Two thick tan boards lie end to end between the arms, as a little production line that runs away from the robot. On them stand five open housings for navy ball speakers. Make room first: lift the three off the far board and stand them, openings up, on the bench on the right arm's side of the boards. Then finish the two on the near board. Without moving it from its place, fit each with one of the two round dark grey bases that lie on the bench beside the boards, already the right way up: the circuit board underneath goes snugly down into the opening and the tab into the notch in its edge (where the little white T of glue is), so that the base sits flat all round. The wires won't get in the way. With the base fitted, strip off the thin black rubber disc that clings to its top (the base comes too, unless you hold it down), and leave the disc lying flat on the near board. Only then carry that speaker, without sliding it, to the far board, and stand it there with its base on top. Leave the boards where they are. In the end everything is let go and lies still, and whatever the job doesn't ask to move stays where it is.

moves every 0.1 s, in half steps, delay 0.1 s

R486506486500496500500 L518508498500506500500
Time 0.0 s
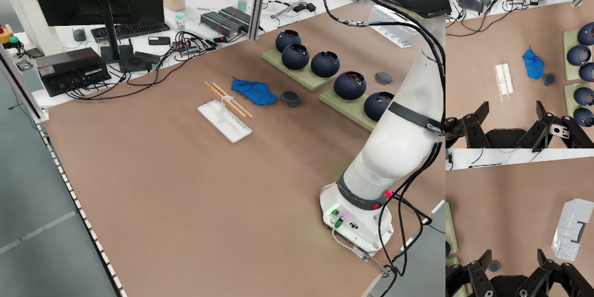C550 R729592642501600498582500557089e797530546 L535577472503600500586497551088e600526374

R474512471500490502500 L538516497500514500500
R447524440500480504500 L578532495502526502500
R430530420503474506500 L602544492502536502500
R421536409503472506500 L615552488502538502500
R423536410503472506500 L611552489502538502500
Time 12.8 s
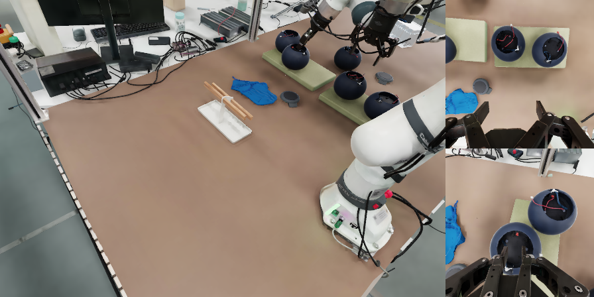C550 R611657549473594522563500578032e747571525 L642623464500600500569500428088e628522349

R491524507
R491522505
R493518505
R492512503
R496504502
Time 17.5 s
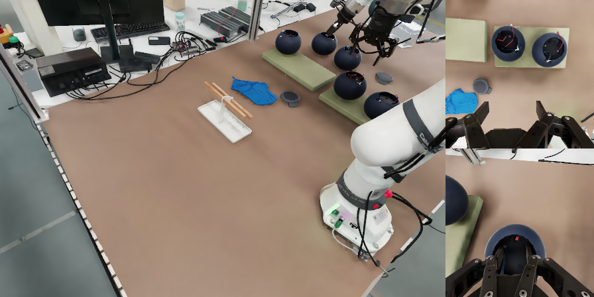C550 R664671604468594515562508578050e771547550 L642623464500600500569500428088e628522349

R498500500500500500496
hold
hold
hold
hold
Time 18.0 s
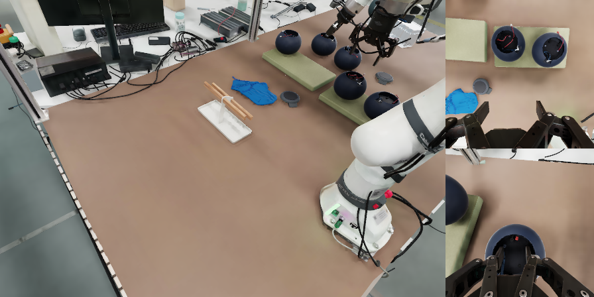C550 R663671604468594515562508578047e771547550 L642623464500600500569500428088e628522349

hold
hold
hold
hold
hold
R504490500500500500486
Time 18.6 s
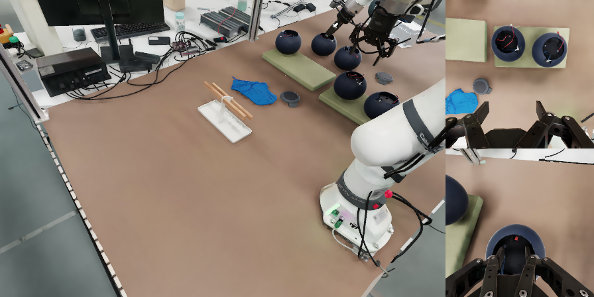C550 R663671604469594515562508578046e772547550 L642623464500600500569500428088e628522349

R508480497500500500486
R509454489500498500488
R506436481500496500500
R482424470502490502500
R459426463504484503500
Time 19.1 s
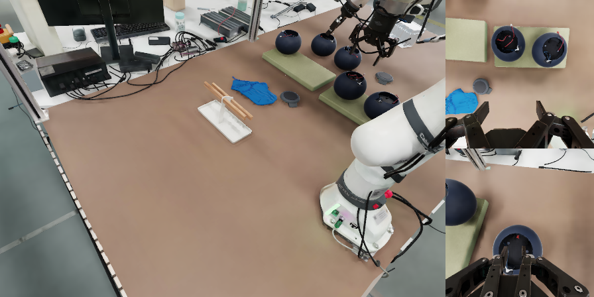C550 R664660602468593516561508579031e775543547 L642623464500600500569500428088e628522349

R429446458504482503500
R413460462504482503500
R395480466506482503500
R390490469506484503500
R386502469506484503500
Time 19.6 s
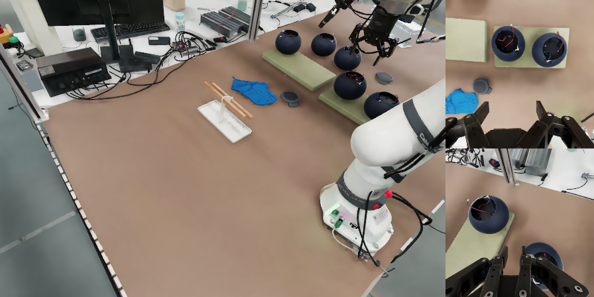C550 R643649592461591514546506588031e770546545 L642623464500600500569500428088e628522349

R386506473507484505500
R390514477509484505500
R393518479508484503500
R420514485506488501500
R445508492504492502500
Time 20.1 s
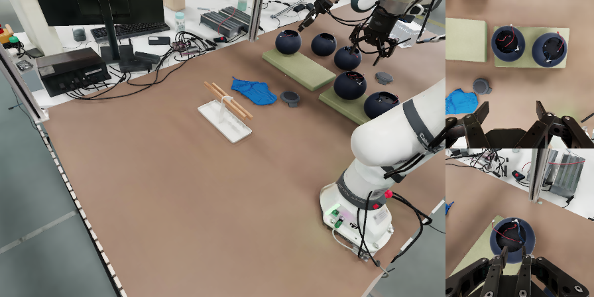C550 R615652585456589514532501595031e755564545 L642623464500600500569500428088e628522349

R480500500
R494498499
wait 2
R498502498
R494508501
R488518501
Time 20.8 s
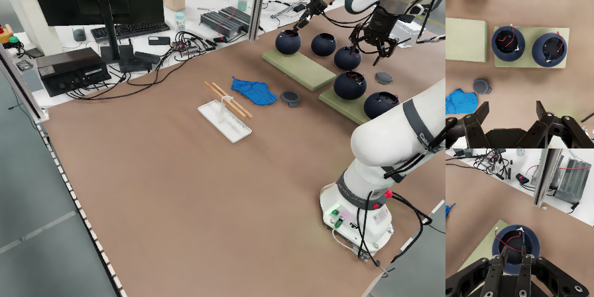C550 R610653584455588514530500595031e752571545 L642623464500600500569500428088e628522349

R482526504
R482528504
R484524504
R486522504
R486520504
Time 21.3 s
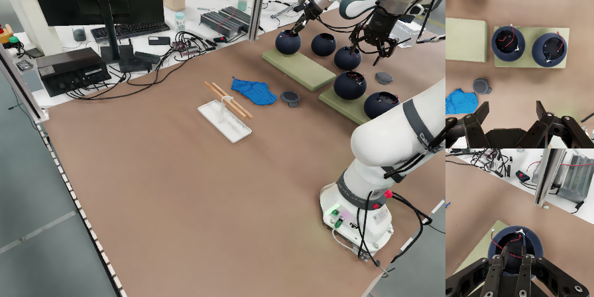C550 R607660585455588514530500595031e749578545 L642623464500600500569500428088e628522349

R488516501
R490508501
R496502500
hold
R500500498500500500538
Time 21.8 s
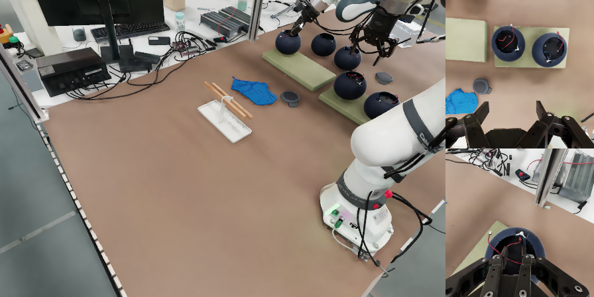C550 R605663586455588514530500595031e747583545 L642623464500600500569500428088e628522349

R498500498500500500538
R498500498500500500535
R498500498500500500526
R500494498500500500522
R500488498500500500522
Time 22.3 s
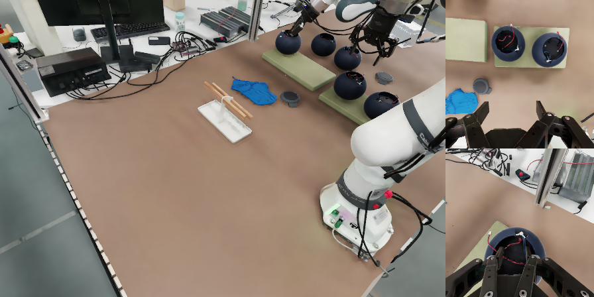C550 R605663586455588514530500595048e747583545 L642623464500600500569500428088e628522349

R500472500498500500522
R500462500498500500521
R500464500500500500521
R500478498500500500521
R500492498500500500521
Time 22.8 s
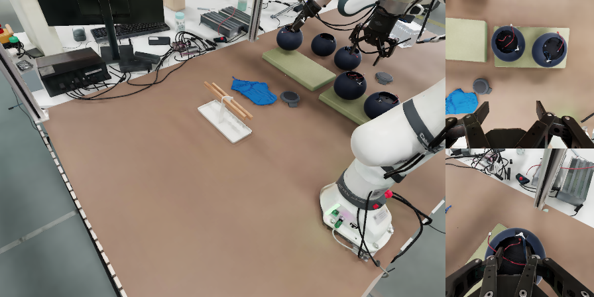C550 R605657586455588514530500595049e748581545 L642623464500600500569500428088e628522349

R500496500500500500521
R500496500500500500521
R500494502500500500521
R500494502500500500521
R500494500500500500521
R500498500500500500521
R500500500500500500521
